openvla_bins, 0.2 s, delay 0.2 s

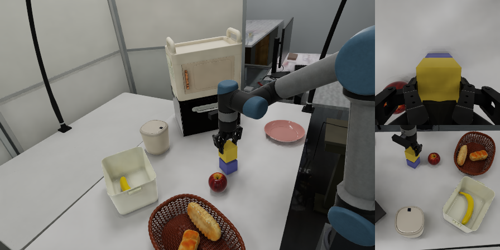R 175 100 1007, 10 84 54, 89 -31 33, 53. Camera 758, -10 -84 -53

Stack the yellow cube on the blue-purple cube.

128 129 129 128 128 128 41
